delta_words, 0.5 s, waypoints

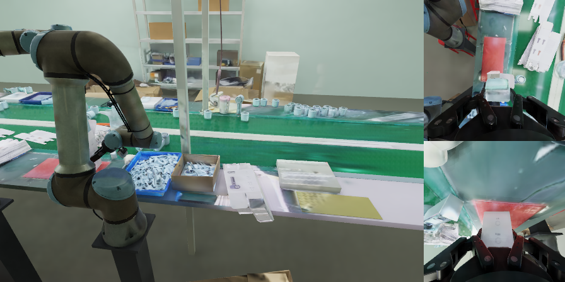R -596 617 973, -81 59 4, -5 0 -100, 69. L -609 347 998, -1 100 -8, 4 9 100, 61. Camera 678, 0 47 88, 100 0 0

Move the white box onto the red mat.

R right 0 tipaway 0 close 21 L down 16 near 24 tipaway 0 close 21
